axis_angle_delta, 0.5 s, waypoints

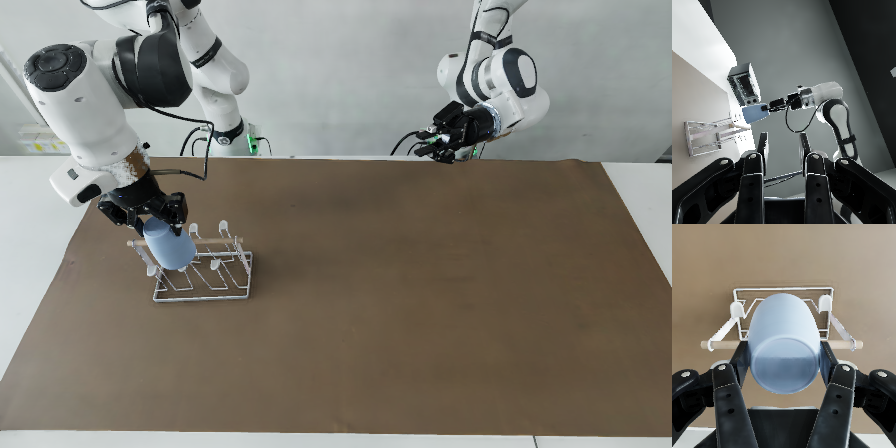R 634 -366 284, -1 1 -100, 4 -100 -1, 62. L 467 139 358, 49 -87 8, -26 -5 97, 32. Camera 1051 -44 883, -59 1 -81, 0 100 2

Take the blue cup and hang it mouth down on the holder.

right position: 1.6 0.4 -0.5; rotation: -0.40 -0.23 0.89 0.9; gripper: 2.2
left position: 0.0 0.0 0.0; rotation: -0.96 -0.19 -0.20 0.4; gripper: 3.2
